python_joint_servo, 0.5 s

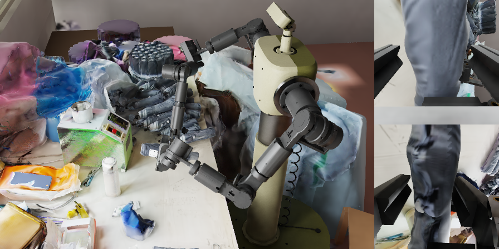R joints -26 90 31 -76 58 77 -118, 452 54 177, 20 50 -84, -6 87 49, 48. L joints -122 -88 117 -87 -65 77 -24, 497 51 189, 5 -86 -51, -22 -51 83, 73. Camera 533 1500 1315, -8 -82 -56, -99 10 0
right.servo_j([-0.457, 1.570, 0.534, -1.320, 1.010, 1.349, -2.053])
right.gripper.move(0.048)
left.servo_j([-2.126, -1.536, 2.050, -1.511, -1.131, 1.339, -0.410])
left.gripper.move(0.073)

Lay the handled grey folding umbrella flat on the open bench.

right.servo_j([-0.457, 1.572, 0.536, -1.325, 1.015, 1.349, -2.055])
right.gripper.move(0.005)
left.servo_j([-2.121, -1.559, 2.065, -1.490, -1.112, 1.318, -0.404])
left.gripper.move(0.033)
